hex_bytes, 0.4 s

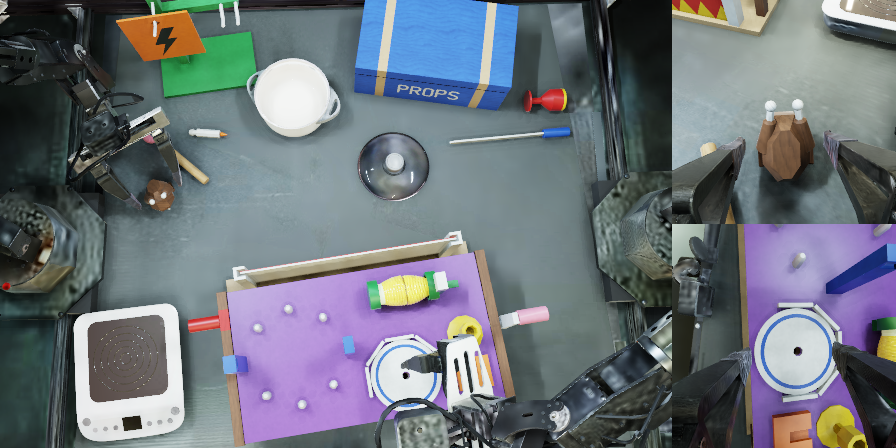R 87 767 -45, -56 82 8, -15 -20 97, 63. L -285 913 248, 43 54 -73, -87 1 -50, 63. Camera 949, -1 98 21, 100 1 0

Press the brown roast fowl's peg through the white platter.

7FD7FD8158008008000118048028128057FC7FB000
